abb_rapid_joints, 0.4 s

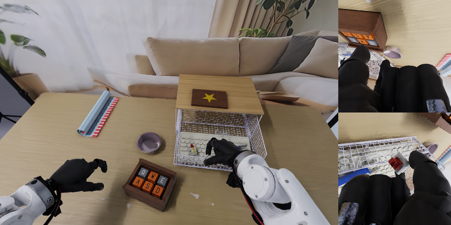R joints -99 -62 80 -115 -40 19 30, 436 -154 139, 14 79 -59, -91 34 25, 26, tips 1 -128 207, 10 -158 199, -20 -127 106, -7 -125 94, 13 -116 90. L joints 73 -5 -22 -121 12 11 26, 352 202 150, 4 -71 -71, 100 5 1, 36, tips -22 131 208, -3 173 204, -19 130 106, -5 129 94, 12 123 88. Camera 93 -24 719, 70 1 -72, 1 -100 -1
T_ROB_R: MoveAbsJ [-98.6,-61.7,80.3,-114.7,-39.7,19.1,30.2], vmax, fine, tool0;
T_ROB_R: g_MoveTo 25.8;
T_ROB_R: Set_thumb [1.2,-128.1,206.6];
T_ROB_R: Set_index [10.4,-157.6,199.1];
T_ROB_R: Set_middle [-20.3,-127.4,106.3];
T_ROB_R: Set_ring [-6.6,-125.3,94.4];
T_ROB_R: Set_little [13.5,-116.0,89.8];
T_ROB_L: MoveAbsJ [72.7,-4.6,-22.1,-121.3,12.1,10.9,26.1], vmax, fine, tool0;
T_ROB_L: g_MoveTo 36.3;
T_ROB_L: Set_thumb [-22.4,130.6,208.2];
T_ROB_L: Set_index [-2.7,173.2,203.9];
T_ROB_L: Set_middle [-19.2,130.0,105.5];
T_ROB_L: Set_ring [-4.6,128.6,94.2];
T_ROB_L: Set_little [12.0,122.7,87.7];

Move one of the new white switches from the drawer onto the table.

T_ROB_R: MoveAbsJ [-114.0,-62.9,83.0,-121.2,-41.7,21.1,22.1], vmax, fine, tool0;
T_ROB_R: g_MoveTo 0.0;
T_ROB_R: Set_thumb [1.0,-127.7,206.8];
T_ROB_L: g_MoveTo 35.6;
T_ROB_L: Set_thumb [-22.4,130.5,208.3];
